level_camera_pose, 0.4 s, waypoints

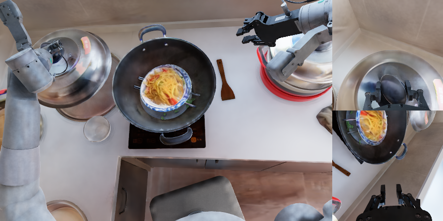R 132 493 366, -68 66 32, -59 -75 30, 21. L -450 561 430, -38 60 70, 88 2 47, 45. Camera 874, -12 93 34, 99 13 0
R533623341432566532441425530021 L387640357462560570588502547045

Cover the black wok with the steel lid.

L388633356463558572590503544000
